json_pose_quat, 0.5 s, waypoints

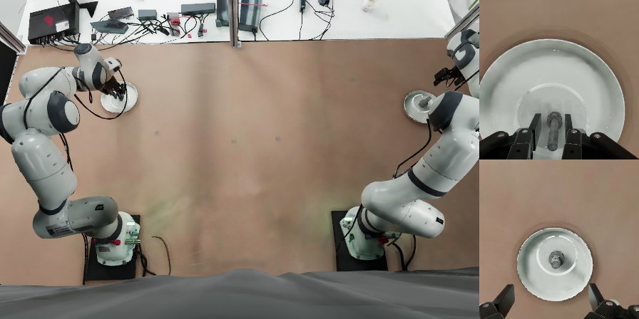R 581 -931 185, 0 0 -100, 1 -100 0, 87. L 647 594 38, 0 0 -100, 1 -100 0, 31. Camera -143 -3 1309, 33 0 -95, -2 -100 -1
{"right": {"position": [0.581, -0.931, 0.185], "rotation": [0.001, 1.000, 0.004, -0.001], "gripper": 0.087}, "left": {"position": [0.647, 0.594, 0.038], "rotation": [0.002, 1.000, 0.007, 0.000], "gripper": 0.031}}

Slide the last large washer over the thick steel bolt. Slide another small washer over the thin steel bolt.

{"right": {"position": [0.581, -0.932, 0.184]}, "left": {"position": [0.645, 0.595, 0.060]}}
